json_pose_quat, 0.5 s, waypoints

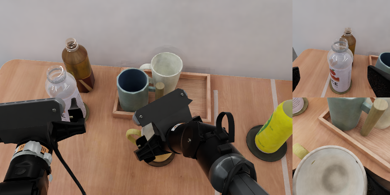R 294 7 90, 41 35 -84, 64 -77 -1, 80. L 268 229 207, 88 24 -41, 26 -97 0, 99. Camera 2 -6 703, 54 8 -84, 14 -99 0
{"right": {"position": [0.294, 0.007, 0.090], "rotation": [0.099, -0.902, -0.328, -0.262], "gripper": 0.080}, "left": {"position": [0.268, 0.229, 0.207], "rotation": [0.071, -0.831, -0.111, -0.541], "gripper": 0.099}}

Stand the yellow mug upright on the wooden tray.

{"right": {"position": [0.297, 0.007, 0.121], "rotation": [0.101, -0.898, -0.330, -0.273], "gripper": 0.040}, "left": {"rotation": [0.070, -0.831, -0.111, -0.540], "gripper": 0.100}}
